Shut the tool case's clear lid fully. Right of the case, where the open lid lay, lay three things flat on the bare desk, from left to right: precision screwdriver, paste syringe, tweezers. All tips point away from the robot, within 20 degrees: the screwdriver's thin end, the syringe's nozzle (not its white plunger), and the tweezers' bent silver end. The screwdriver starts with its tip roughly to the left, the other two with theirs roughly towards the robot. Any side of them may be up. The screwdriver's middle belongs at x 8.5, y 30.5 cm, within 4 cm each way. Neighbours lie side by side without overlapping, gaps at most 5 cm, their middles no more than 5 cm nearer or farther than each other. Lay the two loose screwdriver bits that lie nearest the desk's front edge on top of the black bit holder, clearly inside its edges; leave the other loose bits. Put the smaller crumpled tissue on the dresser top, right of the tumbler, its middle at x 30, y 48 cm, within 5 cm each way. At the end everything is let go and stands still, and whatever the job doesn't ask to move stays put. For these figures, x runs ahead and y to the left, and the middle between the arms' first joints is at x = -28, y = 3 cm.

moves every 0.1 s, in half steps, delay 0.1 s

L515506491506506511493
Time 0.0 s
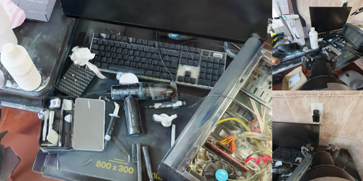C567 R595673377504566575600499496102e634580248 L414708324547559565582496443102e410674187

L529512482512512520493
L557520467520524533482
L571524458527530546485e547462426
L585530455528532550476e548448418
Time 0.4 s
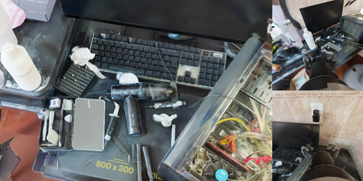C567 R595673377504566575600499496102e634580248 L420711320543561567574520435088e417672180

L590530457530534549483
L595536462529534547478
L596544468529534547486e532442445
L604552478529534545483e515448461
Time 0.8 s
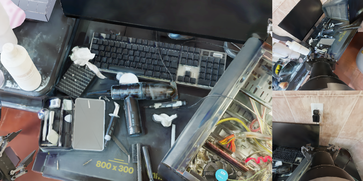C567 R595673377504566575600499496102e634580248 L436719312535561571541558430062e428664166

L610568477527534546489
L603562485524528538487
L590562489520524533491e486494501
L564544494514518522492e447488512
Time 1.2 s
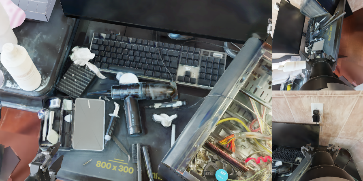C567 R595673377504566575600499496102e634580248 L455731310531557576502580439044e434659161

L544536488507514515500
L519518492503506507500
L507508497e485496505
Le484496503
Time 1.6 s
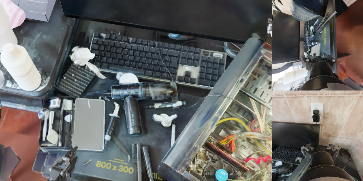C567 R595673377504566575600499496102e634580248 L462736309531556577490583444039e428658162

L502504498
L502504498
hold
hold
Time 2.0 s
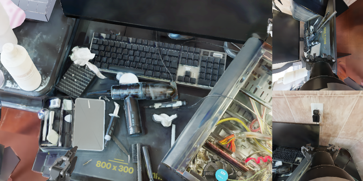C567 R595673377504566575600499496102e634580248 L462737309531556577490582444039e426658163

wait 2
L506506509
L512512518
L513514524e451518534
L511514526e435514543
L513510528
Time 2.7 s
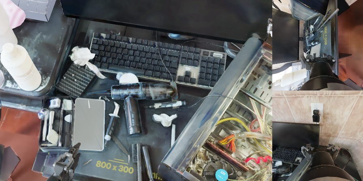C567 R595673377504566575600499496102e634580248 L464739312531556577491582444039e422661167

L514508530
L510494522496494491500e472512526
L511482514493488483500e471502520
L509474506489482472500
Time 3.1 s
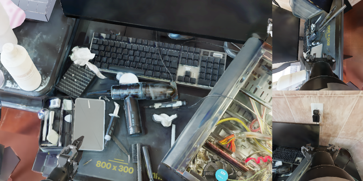C567 R595673377504566575600499496102e634580248 L466740317531556577496581442039e417664172

L505472505486474460500
L495472505486470456500e505496493
L493474503484468456500e491490498
L490474502482470459500
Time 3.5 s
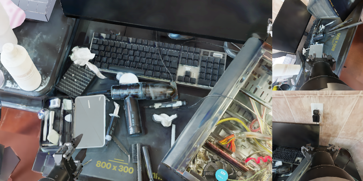C567 R595673377504566575600499496102e634580248 L467735317533556576532570436039e418664171

L490474502484470456500
L488474502484470456500e502490491
L486476501484470456500e487486496
L486474499484470456500
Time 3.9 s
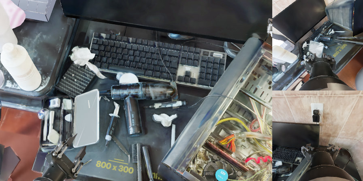C567 R595673377504566575600499496102e634580248 L465731317534555576566543439039e421663169

L483476497484468456500
L477476498484468456493e506488489
L473476499484470456493e489484494
L475482499482472459494
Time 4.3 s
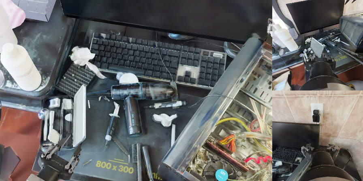C567 R595673377504566575600499496102e634580248 L461727316535553577588509454035e424662166

L478484500482470457500
L480488504484468456500e515502495
L481492506484468456500e502500500
L475508499482470457500
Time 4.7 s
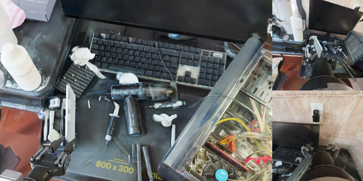C567 R595673377504566575600499496102e634580248 L457725316535552578593472476031e428662165

L465514500482470457500
L458520502484470458505e507510503
L455524500485472462505e491502504
L463524485487482476506
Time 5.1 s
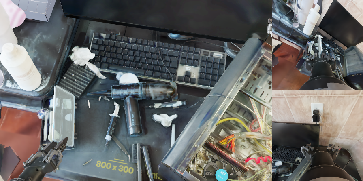C567 R595673377504566575600499496102e634580248 L451728316535551579581441501033e431664165

L470514481493490487500
L477506476497494494500e463458487
L479502473e444444486
L486504468
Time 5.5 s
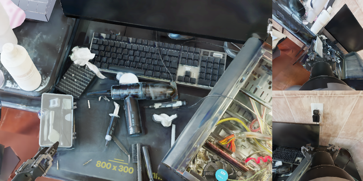C567 R595673377504566575600499496102e634580248 L445730312534551579575434510038e428659163

L486500470
L487500484e473468495
L493500495e472480503
hold
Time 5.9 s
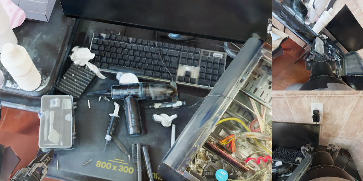C567 R595673377504566575600499496102e634580248 L443730308534551579575435510038e423652161

hold
hold
L502500498488506510496
L503502493473510519500
L509492494461518532488e410496552
